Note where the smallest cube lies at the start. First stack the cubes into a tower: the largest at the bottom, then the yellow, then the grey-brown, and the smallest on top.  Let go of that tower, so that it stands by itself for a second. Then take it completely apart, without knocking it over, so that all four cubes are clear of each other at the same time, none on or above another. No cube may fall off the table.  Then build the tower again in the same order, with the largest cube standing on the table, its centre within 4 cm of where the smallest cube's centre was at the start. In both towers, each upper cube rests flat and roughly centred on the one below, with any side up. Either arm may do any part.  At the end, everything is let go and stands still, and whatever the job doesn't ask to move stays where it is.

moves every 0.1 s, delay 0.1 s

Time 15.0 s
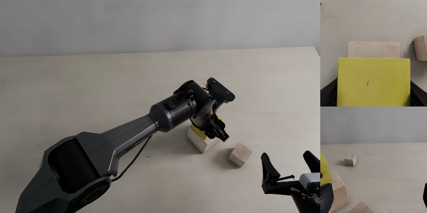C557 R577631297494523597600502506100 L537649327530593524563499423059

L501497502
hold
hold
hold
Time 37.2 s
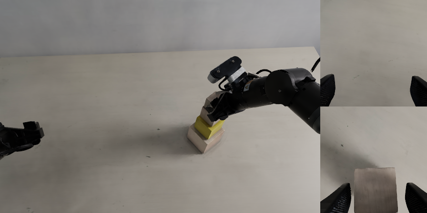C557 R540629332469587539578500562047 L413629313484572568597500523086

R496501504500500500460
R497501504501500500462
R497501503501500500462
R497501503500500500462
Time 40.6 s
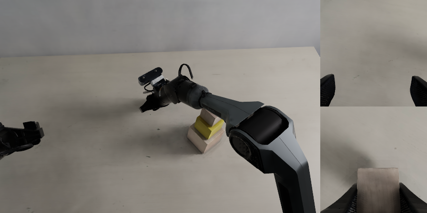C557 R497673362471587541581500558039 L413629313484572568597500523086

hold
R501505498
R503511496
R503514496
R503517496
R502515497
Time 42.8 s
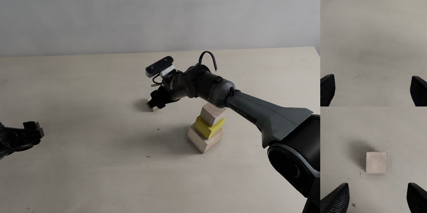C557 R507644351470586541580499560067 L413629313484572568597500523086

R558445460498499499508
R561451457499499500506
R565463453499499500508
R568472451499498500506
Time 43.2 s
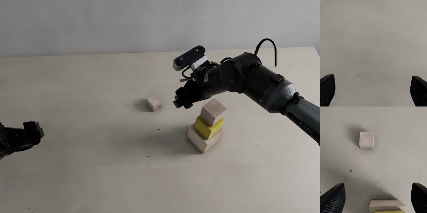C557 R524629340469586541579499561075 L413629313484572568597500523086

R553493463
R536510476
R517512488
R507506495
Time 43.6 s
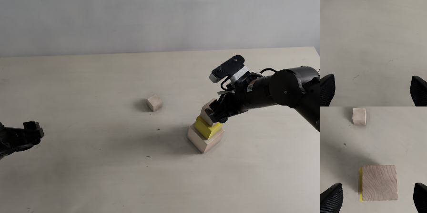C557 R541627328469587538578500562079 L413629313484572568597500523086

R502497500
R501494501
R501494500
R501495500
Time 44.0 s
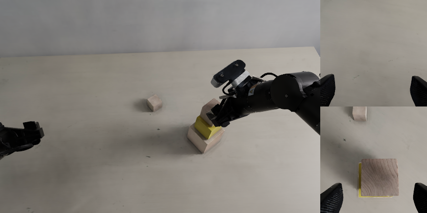C557 R542628328469587538578500563079 L413629313484572568597500523086

R501496500
R500498500
hold
hold
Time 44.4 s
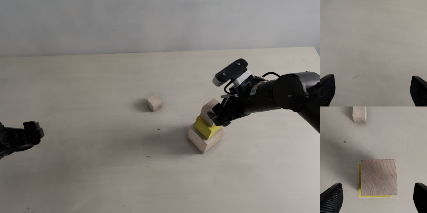C557 R542627328468586539578500562079 L413629313484572568597500523086

hold
R497508503
R495516506500499500500
R493527509
R491536511
R493536509
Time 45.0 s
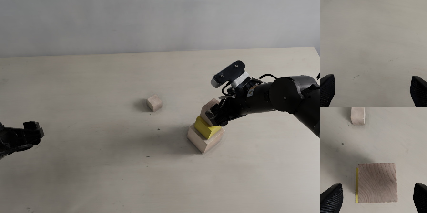C557 R541633330468586540578500562079 L413629313484572568597500523086

R494531505
R495518502499498500491
R496508501499498500491
R497504500499499499460
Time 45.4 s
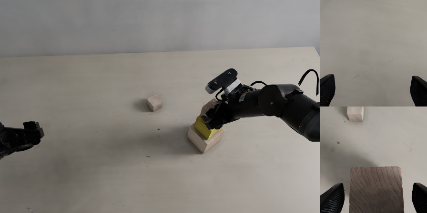C557 R540639332467585540578500563072 L413629313484572568597500523086

R498504500499499499460
R498504500499499499460
R498504500499499499460
R498504500499500499460
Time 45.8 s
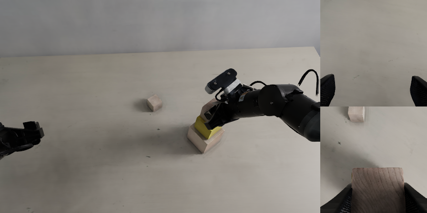C557 R540639331467585540578500563049 L413629313484572568597500523086

R499504500499500499460
R502491502
R506478505
R528479521499507499490
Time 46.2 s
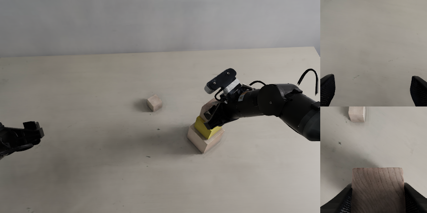C557 R539638332467586539577501563049 L413629313484572568597500523086

R550484537500514500490
R564502547500520500490
R566516549500523499490
R563527548500526500490
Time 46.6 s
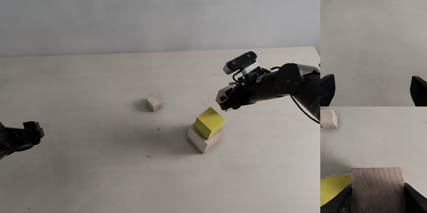C557 R554636343474586543587501550049 L413629313484572568597500523086

R561531549502528500490
R561536548503529500490
R559539547503529500490
R555545545503527500490
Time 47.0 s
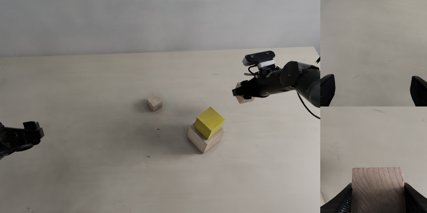C557 R576652359491587548599501517049 L413629313484572568597500523086

R552549542503525500490
R539544532503519499490
R528538523503513499490
R516519514503507499490
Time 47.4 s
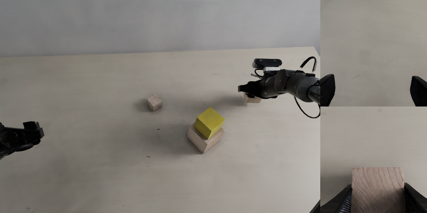C557 R589670368503588548600501493049 L413629313484572568597500523086

R508503510503503500490
R505494508503502500490
R505491507503501499490
R505493506
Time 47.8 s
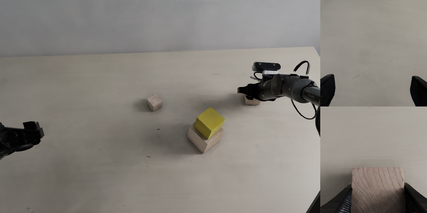C557 R590673369504588548600501491049 L413629313484572568597500523086

R504493505
R504494504
R503496503
R502497502
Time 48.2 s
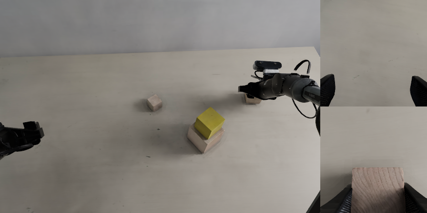C557 R591672371505587549600500490049 L413629313484572568597500523086

R501497501
hold
hold
R500503498
R499506497
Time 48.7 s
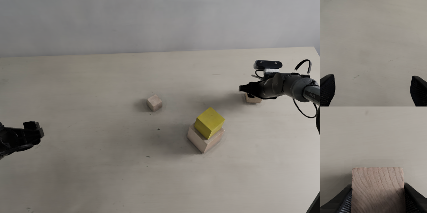C557 R591672371505587550600500491049 L413629313484572568597500523086

R499509496
R499512494
R499513494
R499513494
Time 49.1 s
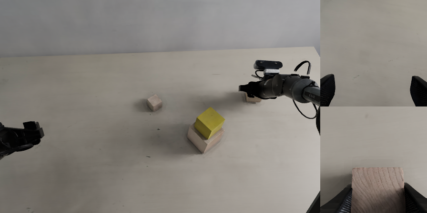C557 R591672372505585552600500490049 L413629313484572568597500523086

R499512494497500501528
R499512493497500501528
R499511493497500501522
R499510493497500501505
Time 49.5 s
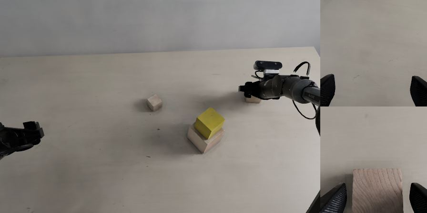C557 R591672372505585552600500491075 L413629313484572568597500523086

R498511493497500501500
R498511493497500501500
R499510494
R499493491
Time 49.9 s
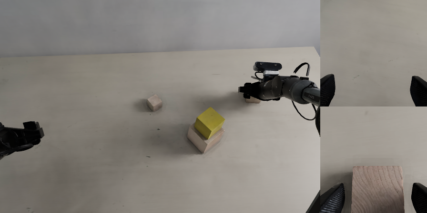C557 R591674371505586551600500491075 L413629313484572568597500523086

R498476488
R493451479499497500500
R487433472499494500500
R470434462498486500500
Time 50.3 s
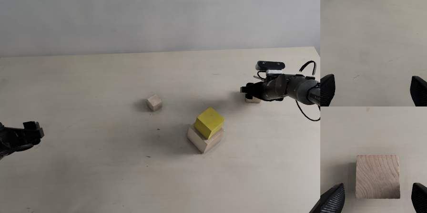C557 R590666366504587550600500492075 L413629313484572568597500523086

R456444455497480500500
R442458449495472499505
R436466447494468499505
R435470446494467498508
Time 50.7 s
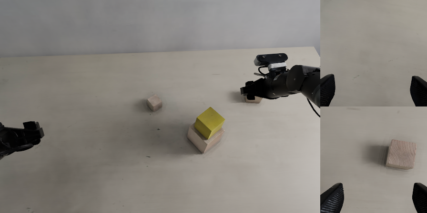C557 R575646351491588546598500519079 L413629313484572568597500523086

R434472445494467498506
R433476444495469498508
R433480443495471498506
R445495457496478499500
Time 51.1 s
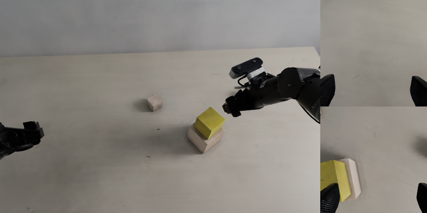C557 R555638336479590537587500549088 L413629313484572568597500523086

R458508471497485499500
R477509485499492499500
R489504494500496499500
R496500499
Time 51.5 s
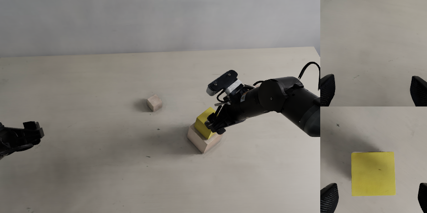C557 R543639327474592530578501563089 L413629313484572568597500523086

hold
hold
hold
hold
hold
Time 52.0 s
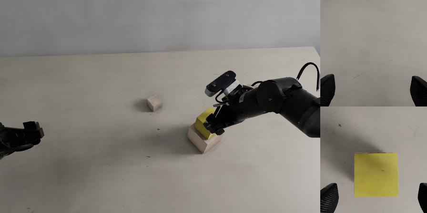C557 R542639327474592530577501564089 L413629313484572568597500523086

hold
hold
R497509503
R494519506
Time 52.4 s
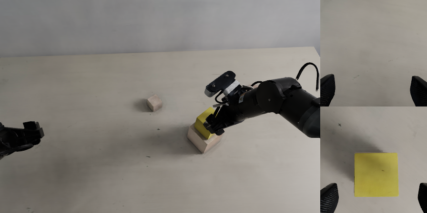C557 R542640327474592530577501564089 L413629313484572568597500523086

R492531508
R491539508
R494536506
R495530503
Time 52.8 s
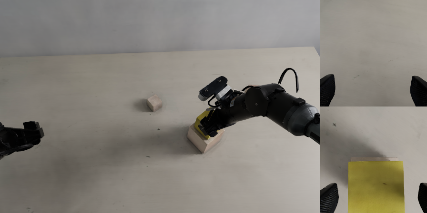C557 R540649330475592531577500564089 L413629313484572568597500523086

R497516501500500501491
R498506499500500501491
R499501498500500501460
R499501498499500501460
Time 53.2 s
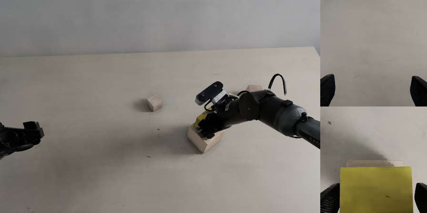C557 R539654331475592531577499564075 L413629313484572568597500523086

R499501498499500501460
R499501498500500501460
R499501498500500501460
R500501498499500501460
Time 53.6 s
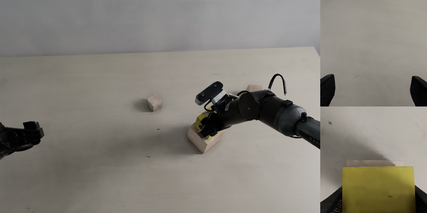C557 R539654331475592531577500564060 L413629313484572568597500523086

R503486499
R507472499499502500490
R534471506500512500490
R560473516502522500490
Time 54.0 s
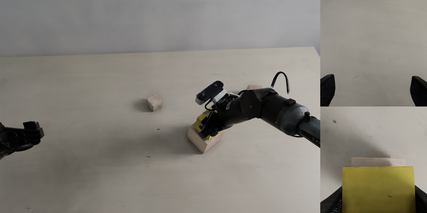C557 R541650329474592529579502562060 L413629313484572568597500523086

R577495521502531499490
R581514521501536499490
R575536518501537499490
R569550517501537499490
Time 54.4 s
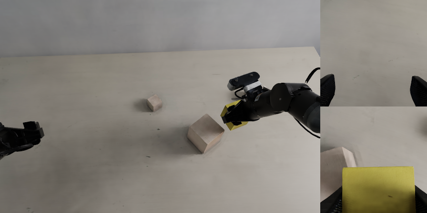C557 R562651335486592537594502533060 L413629313484572568597500523086

R549552512501528499490
R532547509501520499490
R517527506501510499490
R509511505502504499490
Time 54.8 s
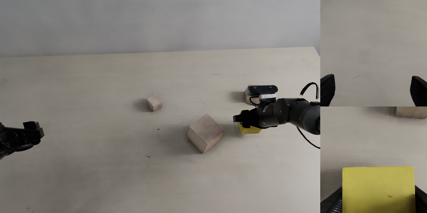C557 R577667338498592538600501502060 L413629313484572568597500523086

R505501503
R504500502
R503500501
R503500501
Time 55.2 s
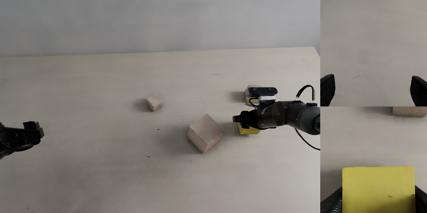C557 R578669339499592539600501500060 L413629313484572568597500523086

R503500501
R502500501
hold
hold
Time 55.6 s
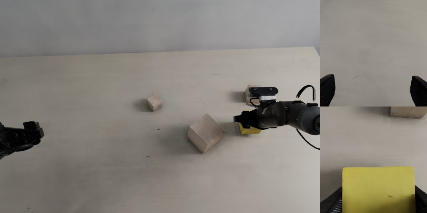C557 R579669339500592540600500500060 L413629313484572568597500523086

hold
R500505499
R500511498
R500514498
R500514498
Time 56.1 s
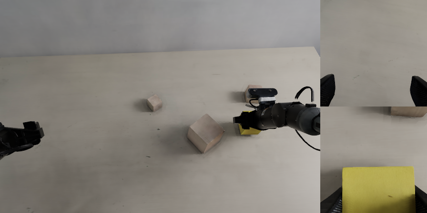C557 R579671339500592540600500500060 L413629313484572568597500523086

R500510499
R500507500
R500504500499500500528
R500503499499500500528
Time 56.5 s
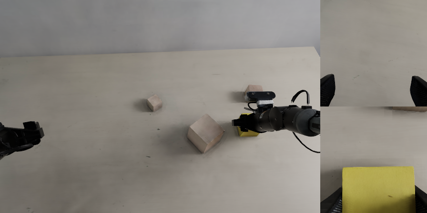C557 R579674339500592540600500500064 L413629313484572568597500523086

R500503499499500500522
R500501500500500500505
hold
hold
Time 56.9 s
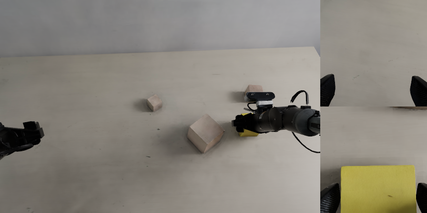C557 R579675339500592540600500500085 L413629313484572568597500523086

hold
R500488496
R500475493
R497452487500497500500
R493435483500495501500
R476431482500485501500
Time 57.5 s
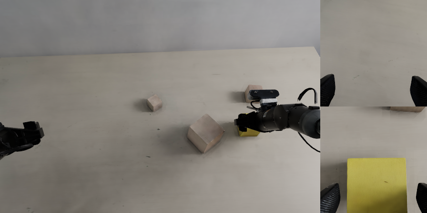C557 R579666336500592539600499501085 L413629313484572568597500523086

R460434482500477501500
R440452480500468501505
R428467479500464501505
R424490479501464501508
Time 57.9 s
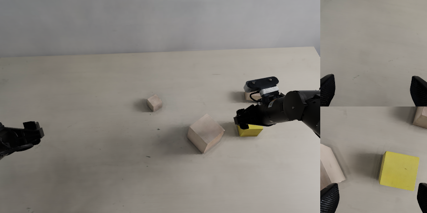C557 R564647330488592537595500532089 L413629313484572568597500523086

R425507481501466501506
R443518489501475501507
R461527497501483501505
R480520500500491501500
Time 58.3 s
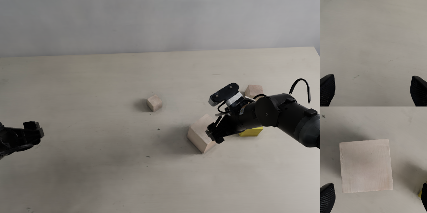C557 R544652325477592532580500560098 L413629313484572568597500523086

R490509500500496501500
R494501499
R495500499
R495500499
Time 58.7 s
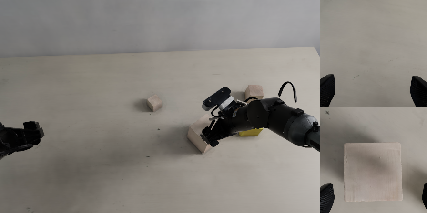C557 R543654326476592531579500561099 L413629313484572568597500523086

R495499499
R496499499
R498499499
hold
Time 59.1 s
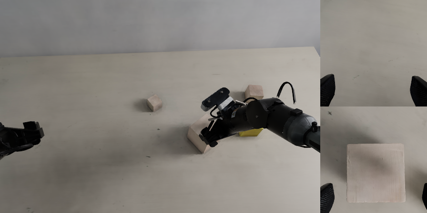C557 R542654326475592531579501562099 L413629313484572568597500523086

hold
hold
R497510503
R494520506
R492533509
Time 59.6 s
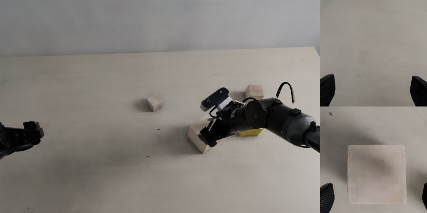C557 R541657327475592531578501562099 L413629313484572568597500523086

R491541510
R494537508
R496530505
R499516503
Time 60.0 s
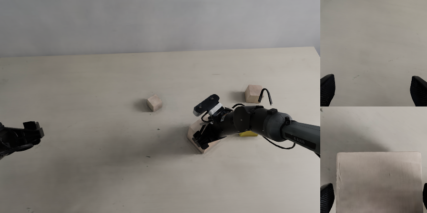C557 R539669329475592530578501562099 L413629313484572568597500523086

R500505501
R500501500500500500460
R501500499500500500460
R501500499500500500460
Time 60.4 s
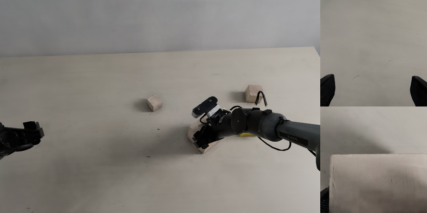C557 R538670330475592531578501562079 L413629313484572568597500523086

R501500499500500500460
R501500499500500500460
R501500499500500500460
R501486503500501500490
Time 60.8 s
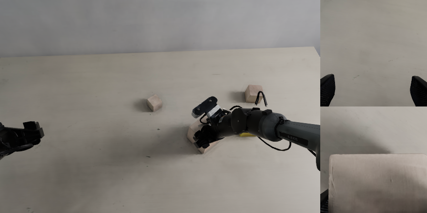C557 R538670329475592531578501563079 L413629313484572568597500523086

R502471508
R504465536500507501490
R505461567503512501490
R507467589505518501490
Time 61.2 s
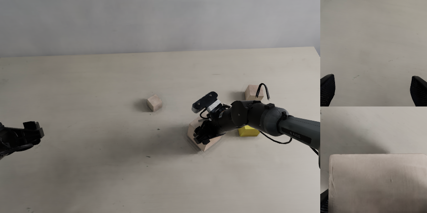C557 R538665333475593528580503560079 L413629313484572568597500523086

R510476593503521500490
R511487591502522500490
R512492590501521500490
R511504570502517500490
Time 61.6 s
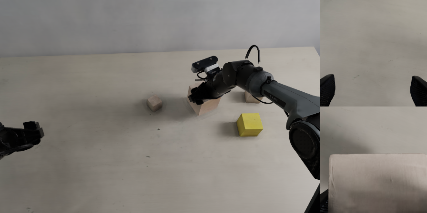C557 R540661367483592535592502538079 L413629313484572568597500523086

R509513550502512499490
R507508527502507499490
R505499515502503499490
R504489510503502500490
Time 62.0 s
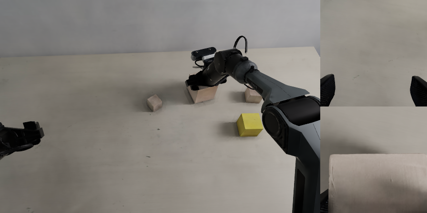C557 R541669377488593535596502529079 L413629313484572568597500523086

R503484510504501500490
R503484510505501500490
R504485509504501500490
R504487508504501500490
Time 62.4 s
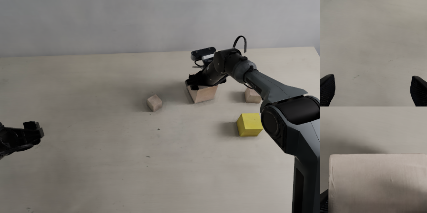C557 R541668378488593535596501529079 L413629313484572568597500523086

R503489506503501500490
R501492503
R500494501
R499496500
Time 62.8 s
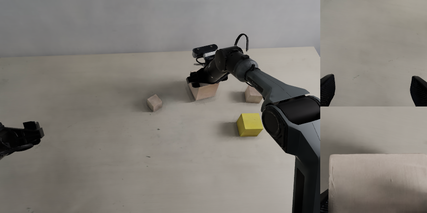C557 R542666380488592537596501528079 L413629313484572568597500523086

R499498500
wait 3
R500506498
R501512496
R501515496
